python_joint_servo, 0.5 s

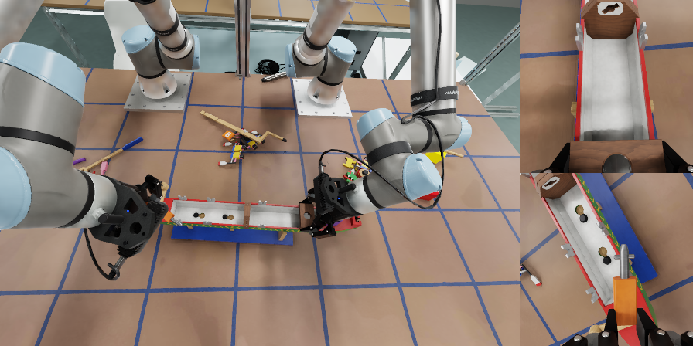R joints 92 -58 63 -80 -82 -57, 640 -182 228, -27 13 -95, 81 -50 -30, 20. L joints -83 -116 -98 -61 60 102, 619 181 114, -3 -50 -86, -100 6 0, 71. Camera 816 17 706, -50 7 -86, 2 100 6
right.servo_j([1.609, -1.008, 1.095, -1.399, -1.435, -0.998])
right.gripper.move(0.020)
left.servo_j([-1.451, -2.029, -1.705, -1.068, 1.053, 1.778])
left.gripper.move(0.071)

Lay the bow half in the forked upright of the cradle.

right.servo_j([1.643, -0.982, 1.037, -1.350, -1.428, -1.035])
right.gripper.move(0.000)
left.gripper.move(0.031)
